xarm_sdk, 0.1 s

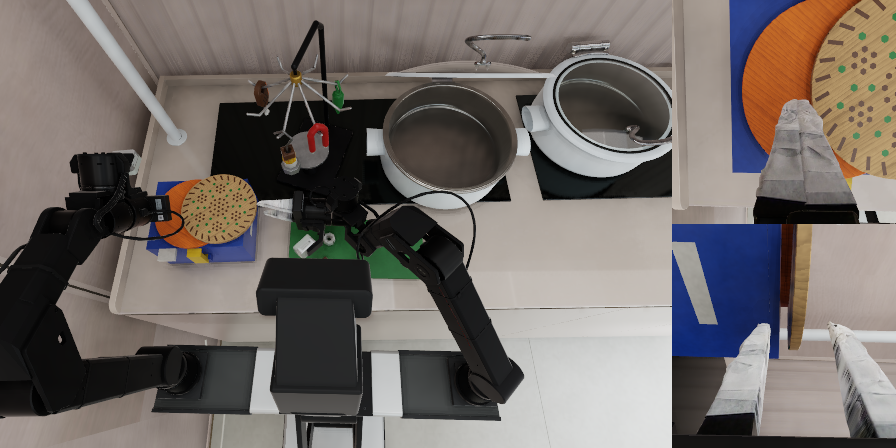R 323 140 135, 3 100 0, 0 0 100, 39. L 302 341 201, 54 3 -84, 7 -100 1, 0. Camera 9 -31 844, 37 2 -93, 3 -100 -1
right.set_servo_cartesian([322.7, 139.8, 135.0, 90.1, 0.3, 178.1])
right.set_gripper_position(331)
left.set_servo_cartesian([302.1, 341.1, 201.1, 179.4, -32.9, 4.1])
left.set_gripper_position(0)

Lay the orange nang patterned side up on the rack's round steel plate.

right.set_servo_cartesian([323.4, 153.7, 135.0, 90.2, 0.5, 177.9])
right.set_gripper_position(334)
left.set_servo_cartesian([301.9, 341.1, 201.3, 179.4, -32.9, 4.1])
